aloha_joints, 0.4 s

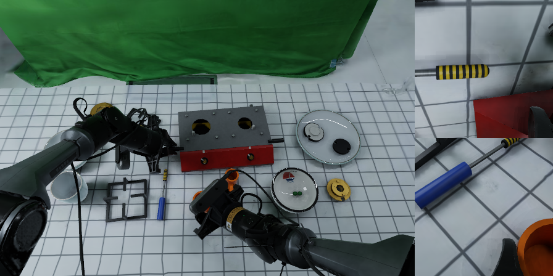R joints 51 109 -42 2 -26 -4, 274 31 27, 49 55 -68, 75 -67 0, 48. L joints -12 114 -73 -39 42 -78, 407 118 45, 20 -48 -85, 98 10 17, 18. Camera 89 18 676, 49 1 -87, 1 -100 0
[-0.202, 1.998, -1.281, -0.673, 0.725, -1.359, 0.18, 0.896, 1.910, -0.730, 0.034, -0.449, -0.067, 0.48]

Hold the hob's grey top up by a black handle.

[-0.203, 1.971, -1.296, -0.650, 0.739, -1.386, 0.00, 0.896, 1.910, -0.730, 0.034, -0.449, -0.067, 0.04]
